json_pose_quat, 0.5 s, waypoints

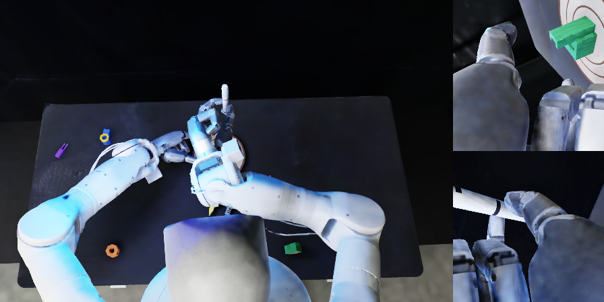R 546 -2 324, 84 -54 2, -52 -82 -22, 11, tips -42 -84 197, -42 -103 197, -26 -75 100, -5 -78 94, 13 -85 83. L 502 72 86, -25 -86 -45, 89 -2 -46, 78, tips -54 54 199, -55 144 199, -25 76 99, -4 79 94, 15 84 84. Camera 67 -8 1231, 36 0 -93, -1 -100 -1
{"right": {"position": [0.546, -0.002, 0.324], "rotation": [0.123, 0.644, -0.270, 0.705], "gripper": 0.011, "thumb": [-0.042, -0.084, 0.197], "index": [-0.042, -0.103, 0.197], "middle": [-0.026, -0.075, 0.100], "ring": [-0.005, -0.078, 0.094], "little": [0.013, -0.085, 0.083]}, "left": {"position": [0.502, 0.072, 0.086], "rotation": [0.191, 0.523, 0.673, -0.487], "gripper": 0.078, "thumb": [-0.054, 0.054, 0.199], "index": [-0.055, 0.144, 0.199], "middle": [-0.025, 0.076, 0.099], "ring": [-0.004, 0.079, 0.094], "little": [0.015, 0.084, 0.084]}}

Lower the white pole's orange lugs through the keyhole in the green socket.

{"right": {"position": [0.525, 0.019, 0.265], "rotation": [0.147, 0.737, -0.240, 0.615], "gripper": 0.000, "thumb": [-0.043, -0.084, 0.197]}, "left": {"gripper": 0.080}}
